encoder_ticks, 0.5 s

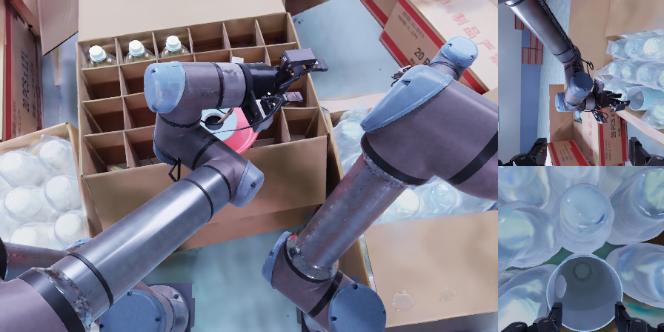R joints 50 -58 100 -131 -90 -32, 556 -512 349, 0 0 -100, 13 99 0, 60. L joints 49 -94 125 -185 -119 -76, 432 -143 725, 30 -87 -39, -12 37 -92, 88. Camera 36 -1 1291, 36 -2 -93, -3 -100 1
2614,1388,3186,553,1024,1687,60,2609,983,3468,-58,699,1178,88

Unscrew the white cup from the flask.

2610,1478,3209,440,1024,1685,60,2609,983,3468,-58,699,1178,88
